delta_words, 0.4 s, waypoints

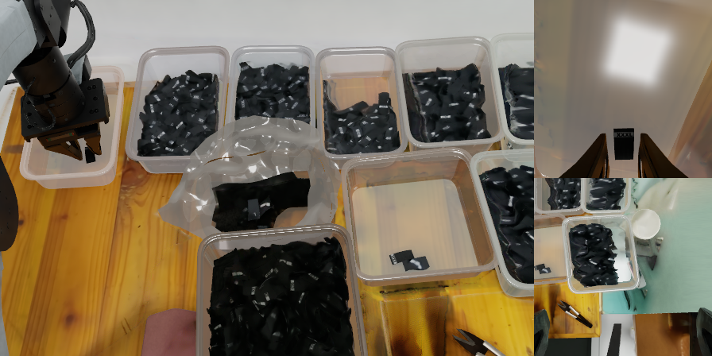R 318 404 262, 0 89 46, 100 1 -2, 98. L -294 686 485, 1 100 0, 97 -1 22, 23. Camera 703, -7 85 53, 100 8 0

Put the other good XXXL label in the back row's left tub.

R right 0 L right 12 up 114 near 10 tipaway 13 ccw 1 tipleft 1 open 1
